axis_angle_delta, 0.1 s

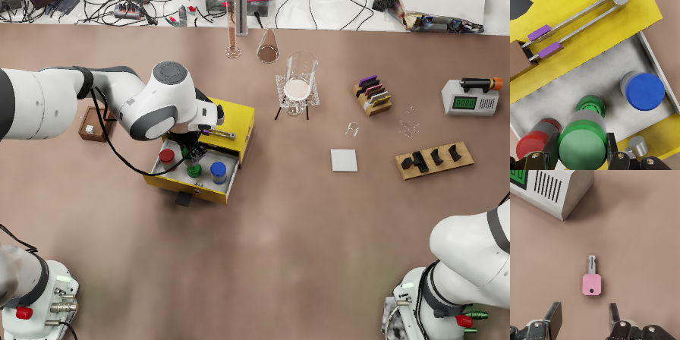R 506 -988 82, 37 22 -90, 50 -86 0, 48. L 349 141 166, 0 0 -100, -69 -72 0, 46. Camera -198 -30 1184, 44 -1 -90, 2 -100 2

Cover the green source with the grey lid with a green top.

right position: 0.1 -0.2 -0.2; rotation: 0.40 -0.72 0.57 0.4; gripper: 4.8
left position: 0.0 0.0 0.0; gripper: 0.6
